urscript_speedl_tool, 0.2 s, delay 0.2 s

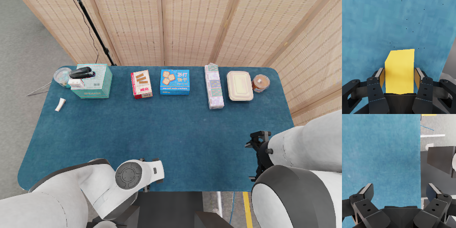R 245 468 37, -1 100 -2, -7 -2 -100, 85. L -111 753 1, 0 100 0, 23 0 -97, 49. Camera 770, 1 92 38, 100 -1 0

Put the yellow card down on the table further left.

speedl(in_tool([0.000, 0.000, 0.000, 0.00, 0.00, 0.00]), a=5) # right
rq_move(0) # right
speedl(in_tool([-0.003, 0.002, -0.005, 0.00, 0.00, 0.00]), a=5) # left
rq_move(141) # left
